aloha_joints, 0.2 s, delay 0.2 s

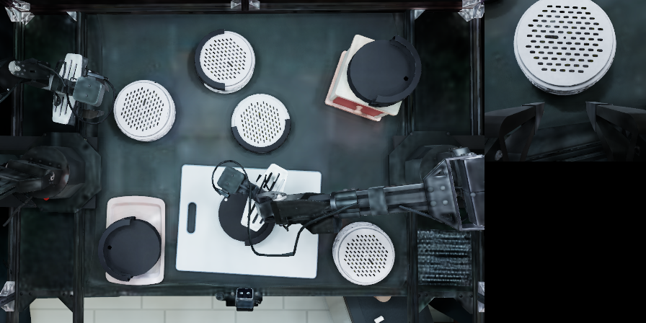R joints 10 18 13 -11 49 46, -46 -35 41, 10 17 -98, -88 48 -1, 19. L joints 77 -22 55 -27 58 103, 175 343 76, -8 -40 -91, -98 21 -1, 49. Camera 2 -5 867, 3 1 -100, 0 -100 -1
[1.338, -0.384, 0.968, -0.472, 1.007, 1.791, 0.80, 0.173, 0.307, 0.233, -0.193, 0.862, 0.806, 0.31]

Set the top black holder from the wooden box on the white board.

[1.338, -0.384, 0.968, -0.472, 1.007, 1.790, 0.81, 0.174, 0.297, 0.231, -0.194, 0.862, 0.799, 0.00]
